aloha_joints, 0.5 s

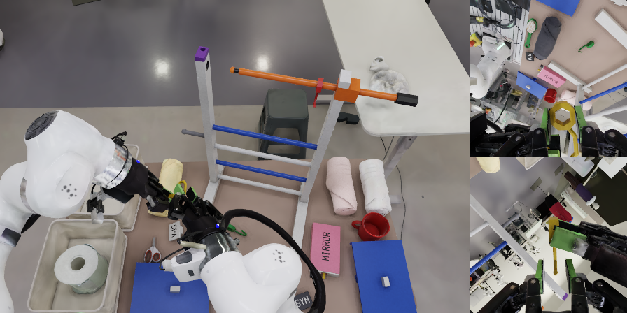R joints 6 -25 41 -120 -58 162 -59, 393 105 490, 87 42 -26, -16 73 66, 32. L joints -24 -25 4 -106 -27 94 -141, 386 143 459, -1 -50 -87, 87 43 -26, 34. Camera 3 -10 1233, 55 0 -84, -1 -100 0
[-0.424, -0.428, 0.069, -1.850, -0.472, 1.633, -2.454, 0.39, 0.110, -0.433, 0.719, -2.086, -1.007, 2.832, -1.029, 0.36]

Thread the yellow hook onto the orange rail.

[-0.424, -0.428, 0.069, -1.850, -0.472, 1.633, -2.454, 0.00, 0.065, -0.396, 0.754, -2.056, -1.049, 2.839, -0.998, 0.37]
